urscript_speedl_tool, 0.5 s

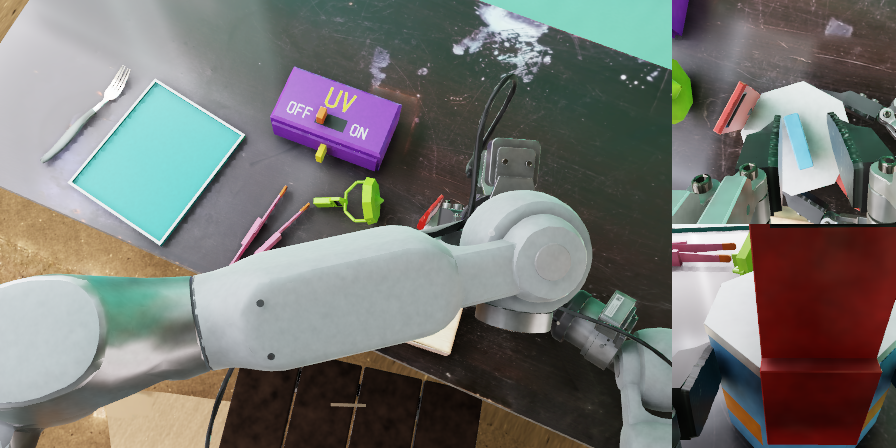R 154 823 227, -74 29 61, 64 0 77, 78. L 161 742 232, 5 93 35, 99 0 -13, 24. Camera 863, 0 96 29, 100 0 0

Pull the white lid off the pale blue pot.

speedl(in_tool([-0.001, 0.009, 0.001, -0.04, -0.01, 0.02]), a=5) # right
rq_move(103) # right
speedl(in_tool([-0.003, 0.003, 0.002, -0.01, -0.04, 0.01]), a=5) # left
rq_move(194) # left
